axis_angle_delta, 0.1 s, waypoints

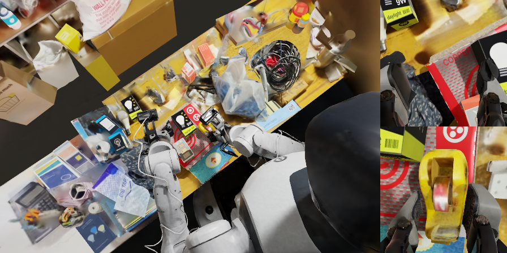R 335 77 100, 49 35 -80, 38 -91 -16, 48. L 416 272 182, 67 -9 -73, -13 -99 0, 73. Camera 175 226 1129, 20 -7 -98, -39 -92 -1

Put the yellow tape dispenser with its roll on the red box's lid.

right position: -0.2 -0.1 -0.4; rotation: -0.58 0.79 0.20 0.7; gripper: 7.2
left position: 0.0 0.0 0.0; rotation: -0.61 0.00 0.79 0.2; gripper: 7.4
